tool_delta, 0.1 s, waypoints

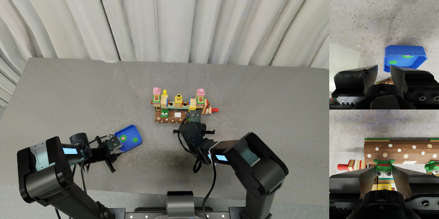R 107 846 332, 3 66 75, -100 0 4, 28. L -223 874 214, 54 78 31, -51 1 86, 25. Camera 936, -2 90 43, 100 2 0

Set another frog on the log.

R485499517500500499472 L497501507501498505499
